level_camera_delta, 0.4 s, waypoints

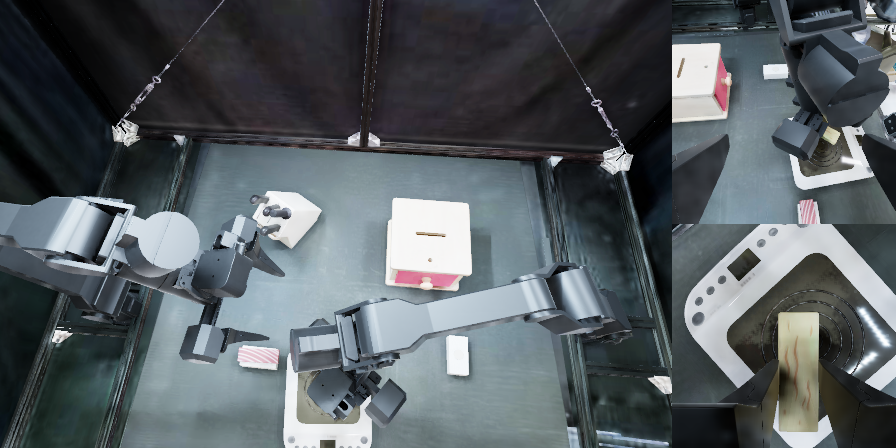R 2 758 55, -19 95 -26, -74 3 67, 21. L -98 554 143, 75 64 -15, -17 -2 -98, 86. Camera 839, -1 90 43, 100 1 0

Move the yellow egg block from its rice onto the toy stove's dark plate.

R479513493500506500490 L500500500500500500501
